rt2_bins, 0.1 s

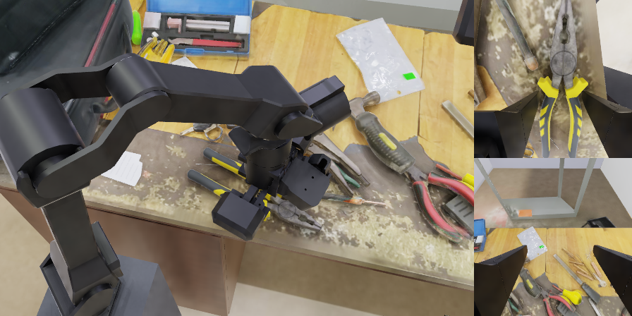R 354 -229 287, 77 -1 -64, -1 -100 0, 86. L 201 35 18, 1 0 -100, -95 31 -1, 57. Camera -118 -2 717, 47 11 -88, 23 -97 0

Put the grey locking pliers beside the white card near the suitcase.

0 128 128 128 128 128 128 0 128 127 132 128 128 128 92
